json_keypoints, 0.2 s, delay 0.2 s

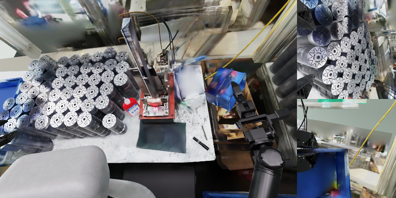R 542 -424 187, 96 23 -14, -8 -25 -97, 7. L 261 560 331, 71 -39 -58, -46 -89 3, 92. Camera 153 -203 905, 38 22 -90, 10 -97 -20
{"right": {"points": [426.6, -451.2, 203.3, 543.4, -420.7, 200.0, 541.4, -427.5, 174.1]}, "left": {"points": [175.1, 606.5, 401.0, 234.8, 510.0, 332.6, 286.7, 609.6, 329.6]}}

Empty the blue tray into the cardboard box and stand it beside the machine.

{"right": {"points": [446.8, -378.1, 257.7, 549.6, -335.1, 211.9, 546.8, -348.6, 197.4]}}
